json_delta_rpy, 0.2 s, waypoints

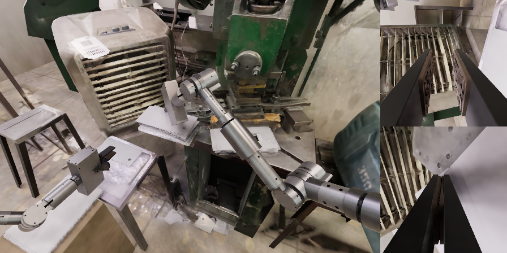R 706 90 81, 64 30 -70, -65 -28 -71, 0. L 560 314 -16, 92 -34 -20, -18 7 -98, 17. Base. Head 0 42. Camera 82 -2 544, 74 0 -67, -1 -100 0

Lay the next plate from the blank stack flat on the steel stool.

{"right": {"position": {"x": -1.0, "y": 0.2, "z": -1.9}, "rotation": {"roll": -0.5, "pitch": 0.4, "yaw": 0.1}}, "left": {"position": {"x": -3.4, "y": -7.8, "z": 2.2}, "rotation": {"roll": -0.1, "pitch": -0.5, "yaw": -0.1}, "grip": 0.21}, "base": {"forward": -0.1, "left": 0.2, "turn_left": 0.0}, "head": {"pan": 0.0, "tilt": -0.1}}
